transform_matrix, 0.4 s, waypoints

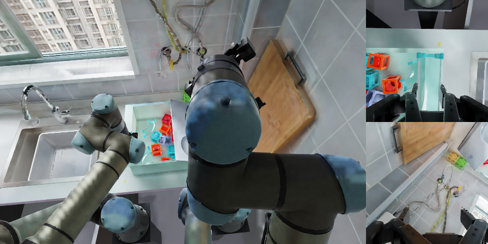R 200 -124 921, 84 -18 -51, -18 79 -58, 88. L 296 211 378, 0 0 -100, 2 100 0, 38. Camera -171 -22 1266, 54 -3 -84, -9 -100 -2
right matrix: -0.507 -0.180 0.843 0.200 -0.582 0.793 -0.181 -0.124 -0.636 -0.583 -0.506 0.921; gripper: 0.088
left matrix: -1.000 0.016 -0.003 0.296 0.016 1.000 -0.002 0.211 0.003 -0.002 -1.000 0.378; gripper: 0.038

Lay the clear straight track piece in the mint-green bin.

right matrix: -0.507 -0.183 0.842 0.200 -0.583 0.792 -0.179 -0.124 -0.635 -0.582 -0.508 0.921
left matrix: -0.958 -0.285 -0.002 0.329 -0.285 0.958 -0.003 0.104 0.002 -0.003 -1.000 0.354; gripper: 0.000
